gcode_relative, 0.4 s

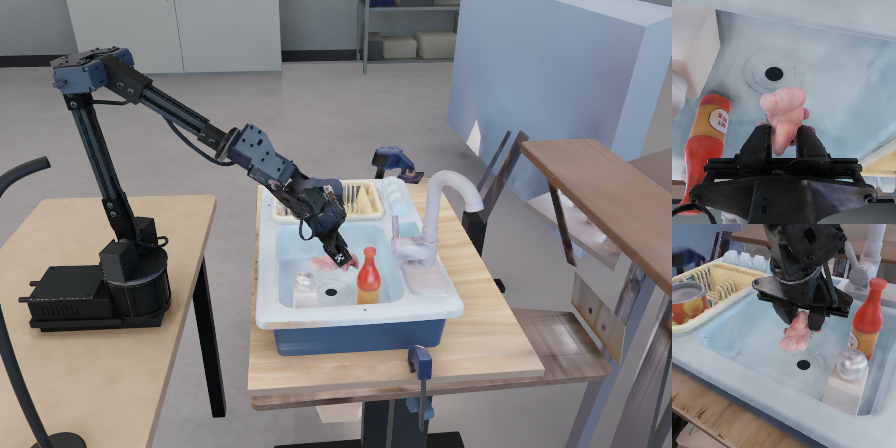R 309 -34 92, 50 14 -86, -21 98 4, 20. Camera 256 -690 530, 6 86 -51, 100 -7 0

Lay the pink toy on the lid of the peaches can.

G91 G1 X0.1 Y-0.2 Z7.4 A0.4 B0.2 C-0.2 S0.0
